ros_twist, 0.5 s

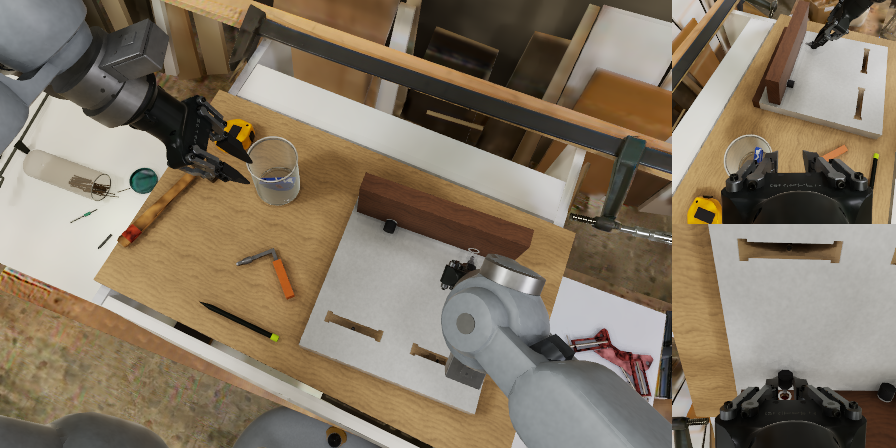R 446 -78 431, 47 3 -88, -7 100 0, 17. L 401 259 573, 19 -49 -85, -93 -36 0, 30. Camera 167 18 1161, 34 15 -93, 42 -91 0

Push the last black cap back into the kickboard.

right_twist: {linear: {x: 0.008, y: 0.001, z: -0.003}, angular: {x: 0.01, y: -0.03, z: 0.01}}
right_gripper: {position: 0.000}
left_twist: {linear: {x: 0.000, y: 0.002, z: 0.001}, angular: {x: 0.00, y: -0.01, z: 0.01}}
left_gripper: {position: 0.031}
